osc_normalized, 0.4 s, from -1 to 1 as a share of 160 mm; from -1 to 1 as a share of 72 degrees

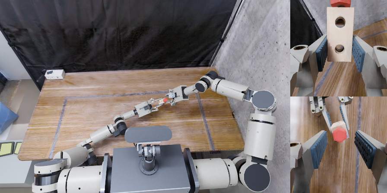R 471 -159 209, 37 37 -85, 91 5 41, 40. L 501 -124 134, 38 -92 0, -81 -33 -49, 29. Camera -141 25 1130, 57 -4 -82, -6 -100 0

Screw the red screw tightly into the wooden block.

[0.010, 0.003, -0.016, -0.003, -0.012, 0.016, 0.11, 0.001, 0.001, 0.000, 0.002, -0.002, 0.000, 1.00]
